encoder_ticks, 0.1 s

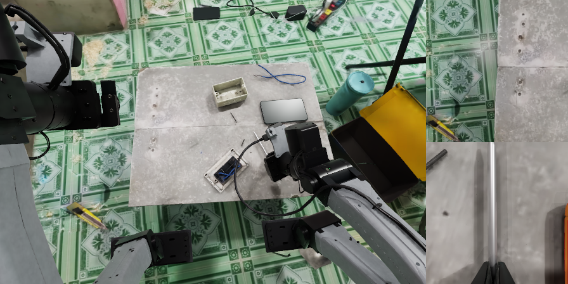R joints 13 60 24 -30 -4 -6, 211 -144 27, 38 17 -91, 34 -94 -3, 6. L joints 12 77 98 -83 6 12, 277 249 297, 46 0 -89, -2 -100 -1, 98. Camera 79 64 668, 29 -7 -95, -10 -99 4
2190,2726,2319,1706,1997,1981,6,2190,2926,3158,1101,2111,2188,98

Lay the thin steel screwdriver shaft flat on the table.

2197,2714,2301,1708,2015,1994,0,2190,2926,3158,1101,2111,2188,98
